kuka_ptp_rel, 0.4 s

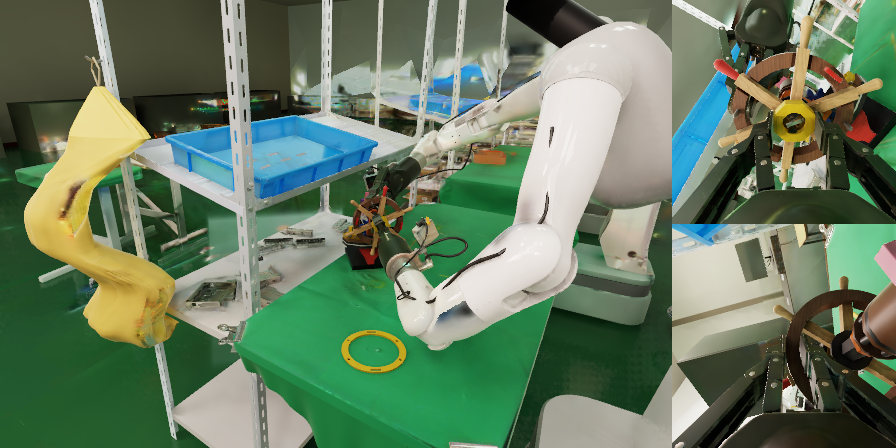R joints 92 -61 -91 33 -7 -77 74, 431 70 235, 8 98 -20, -22 -18 -96, 16. L joints -36 50 31 -45 14 77 112, 397 82 177, 58 -81 3, -37 -31 -88, 42. Camera 2 988 551, 47 -81 -35, -86 -51 0

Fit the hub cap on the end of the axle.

R: GRIP(0.0)
L: PTP_REL {A1 1.24, A2 -0.25, A3 -3.16, A4 -2.39, A5 2.89, A6 -1.53, A7 13.37}
L: GRIP(29.5)
